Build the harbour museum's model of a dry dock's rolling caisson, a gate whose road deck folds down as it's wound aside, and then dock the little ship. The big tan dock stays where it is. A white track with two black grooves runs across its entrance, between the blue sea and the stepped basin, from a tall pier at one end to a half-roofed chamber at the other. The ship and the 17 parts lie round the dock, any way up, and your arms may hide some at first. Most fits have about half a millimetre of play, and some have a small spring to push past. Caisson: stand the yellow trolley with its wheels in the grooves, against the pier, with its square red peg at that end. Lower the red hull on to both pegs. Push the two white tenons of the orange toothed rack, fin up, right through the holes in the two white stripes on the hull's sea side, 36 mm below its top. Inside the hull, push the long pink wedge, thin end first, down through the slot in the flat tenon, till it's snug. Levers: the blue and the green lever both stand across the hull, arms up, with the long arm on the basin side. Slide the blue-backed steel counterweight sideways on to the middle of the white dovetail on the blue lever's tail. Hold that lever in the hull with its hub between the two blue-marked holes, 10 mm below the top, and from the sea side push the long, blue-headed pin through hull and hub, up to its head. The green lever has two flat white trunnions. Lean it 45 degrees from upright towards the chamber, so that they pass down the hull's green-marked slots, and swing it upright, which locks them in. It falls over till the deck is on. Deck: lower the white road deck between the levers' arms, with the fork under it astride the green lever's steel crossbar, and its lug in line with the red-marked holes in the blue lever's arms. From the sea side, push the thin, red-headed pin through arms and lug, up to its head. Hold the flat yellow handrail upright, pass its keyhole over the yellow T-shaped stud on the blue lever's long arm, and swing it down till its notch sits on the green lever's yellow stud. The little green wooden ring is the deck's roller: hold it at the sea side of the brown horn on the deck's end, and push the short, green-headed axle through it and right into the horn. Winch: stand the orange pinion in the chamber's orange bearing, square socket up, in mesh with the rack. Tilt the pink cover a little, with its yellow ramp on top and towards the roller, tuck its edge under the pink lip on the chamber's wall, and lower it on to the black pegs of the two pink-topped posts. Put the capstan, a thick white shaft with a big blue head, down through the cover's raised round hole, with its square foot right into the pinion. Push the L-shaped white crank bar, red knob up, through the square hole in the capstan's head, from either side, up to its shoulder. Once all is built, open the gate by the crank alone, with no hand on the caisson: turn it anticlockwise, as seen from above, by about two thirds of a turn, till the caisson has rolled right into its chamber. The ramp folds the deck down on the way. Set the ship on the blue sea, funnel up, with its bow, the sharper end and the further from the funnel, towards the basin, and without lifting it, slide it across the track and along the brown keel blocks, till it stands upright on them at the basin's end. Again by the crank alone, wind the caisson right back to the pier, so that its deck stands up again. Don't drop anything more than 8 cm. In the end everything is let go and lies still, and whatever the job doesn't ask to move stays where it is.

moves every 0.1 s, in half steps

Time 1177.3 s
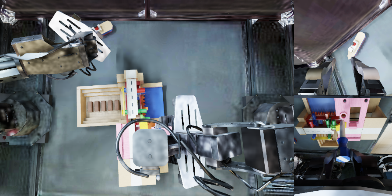C584 R507599239451587499504501400030 L452625320474572565570560461032

R494514500 L459542529488500521500
R494514500 L456558525482506529500
R494514500 L459556522484506527500
R495514497 L470568506480504522500
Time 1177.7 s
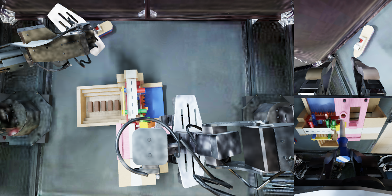C584 R507599239451587499504501400030 L447630324468572561562565456032

R495514497 L485584486473504520500
R495514497 L491580480474504517500
R496510499 L490578476471492508500
R496510499 L489580472468480500500
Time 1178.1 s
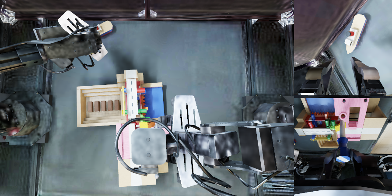C584 R507599239452588498504500400030 L446643322462579549558561446032

R496508499 L491574473468472492500
R497510499 L498564475471468489500
R497510499 L503552484473466484500
R497508499 L508542491477466480500
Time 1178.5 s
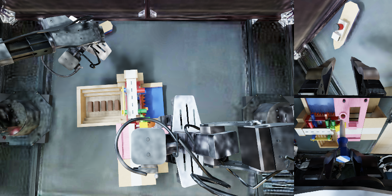C584 R507600239452588498504500400030 L446652319463589528572546448032

R497508499 L511528507479468475500
R497508499 L513518519480470471500
R497506499 L513506532483474468500
R498504501 L514496542487476467500
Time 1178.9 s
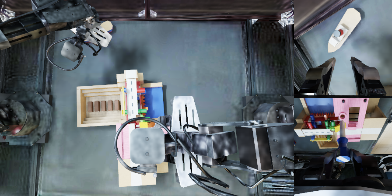C584 R507600239452588498503500400030 L449653324476596514587527458032

L513488544490480470500
L509486539493482473500
L508492525496488480500
L506494519497492484500
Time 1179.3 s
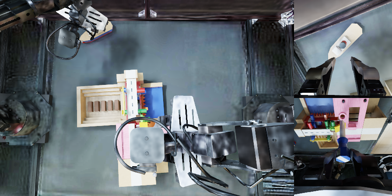C584 R507600239452588498503500400030 L449651331489599509593514466032

L508492516497494486500
L506490519498492488500
L504492513497494491500
L503494509497496492500
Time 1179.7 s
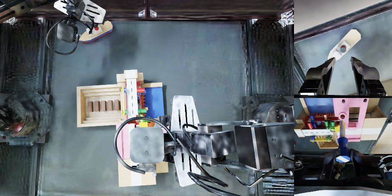C584 R507600239452588498503499400030 L450649335496600509595507469032

L503496508497496492500
L503496509499494492500
L503496509499496492500
L504494507497496492500
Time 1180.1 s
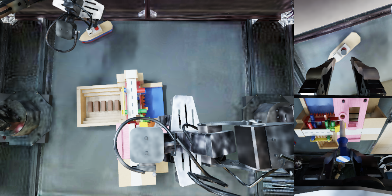C584 R507600239453588498503499400030 L450648337499600509596504471032

L503494508498496494500
L503496503
hold
L503502495
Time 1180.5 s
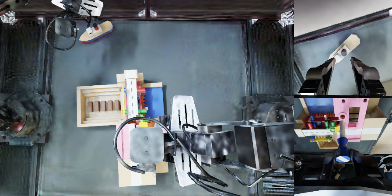C584 R507600239453588498503499400030 L450647338501600509596502472032

L503502495
L503502495
hold
hold
hold
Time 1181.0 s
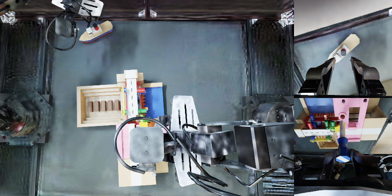C584 R507601239453588498503499400030 L451647337501600509596502472032

hold
hold
hold
R500506500
R502514499501500502490
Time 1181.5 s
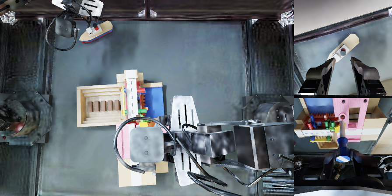C584 R507602239453588498503499400030 L451647337501600508596501472032

R502516499499500504490
R504512499500498506490
R504500501500500506490
R504496501500500506490
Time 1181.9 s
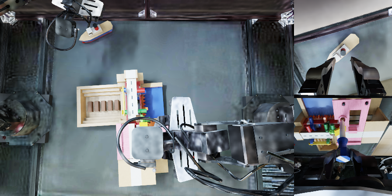C584 R507605239452588498503500400030 L451647337501600508596501472032

R504498501501498508490
R504498501500498506490
R504492499500500506490
R504492499
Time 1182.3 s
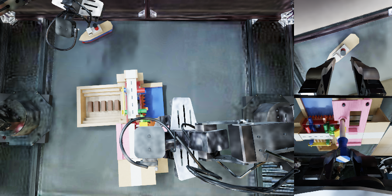C584 R507607239451587498503500400030 L451647337501600508596501472032

R504490499500498506490
R504490499
R504488499
R504486499
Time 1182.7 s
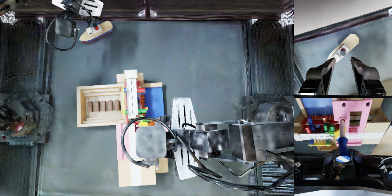C584 R507608239450587498504500400030 L451647337501600508596501472032

R504486499
R502486499
R501486497
R502486499
R502486499
R501486497
R502486499
R502486499
R504486499
R502486499
R502488499
R502490499
R502492499
R500490500
R502492499
R502490499
R502492499
R502492499
R502492499
R502492499
R502492499
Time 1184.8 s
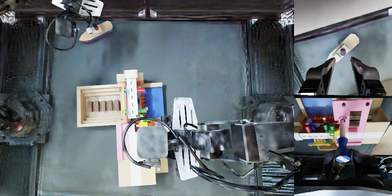C584 R507607239450586498504500400030 L451647337501600508596501472032

R502492499
R502494499
R500494500
hold
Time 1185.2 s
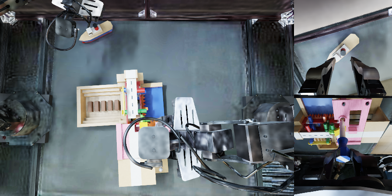C584 R508606239449586498504500400030 L451647337501600508596501472032

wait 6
R500500500
R500502500
R500504500
R500504500499502503490
R500506500
R500506500
hold
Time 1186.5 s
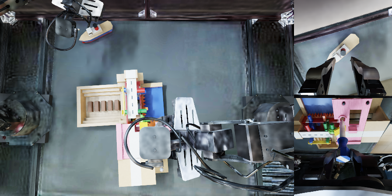C584 R507606239448585497504500400030 L451647337501600508596501472032

hold
R502504499
hold
hold
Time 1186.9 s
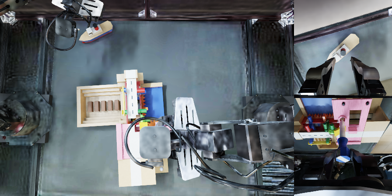C584 R508607239448585497504499400030 L451647337501600508596501472032

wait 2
R500504500
R500504500
R499504498
R500504500
R501504502
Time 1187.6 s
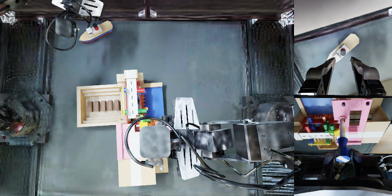C584 R508608239448585498503499400030 L451647337501600508596501472032

R501504502
R500504500
R500504500
R499504498
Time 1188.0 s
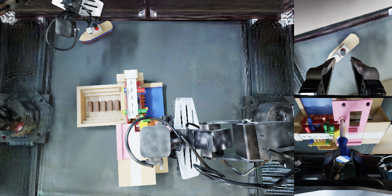C584 R508608239448585498503499400030 L451647337501600508596501472032

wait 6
R500502500
R500504500
R500506500
R499506498
R498506501
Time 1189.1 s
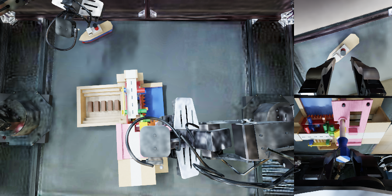C584 R508609239448585498503499400030 L451647337501600508596501472032

R501504502
R501506502
R500508500
R500506500
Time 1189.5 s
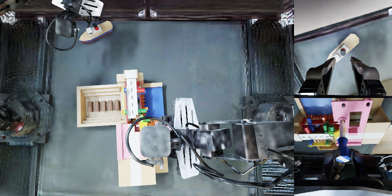C584 R508609239447585498503499400030 L451647337501600508596501472032

R499506498
R500504500
R501506502
R501506502
R500506500
R500506500
R500506500
R500506500
R500506500
R500504500
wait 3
R500502500
R498504501
R497506499
R497506499
R498508501
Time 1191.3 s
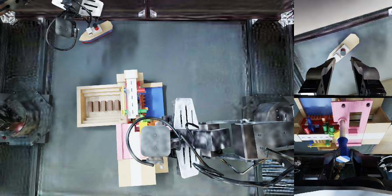C584 R508610239448585497503499400030 L451647337501600508596501472032

R499508503
R500508500
R499508498
R499506498
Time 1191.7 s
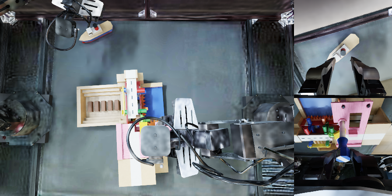C584 R508610239448585498503499400030 L451647337501600508596501472032

hold
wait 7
R500504500
R500506500
R500508500
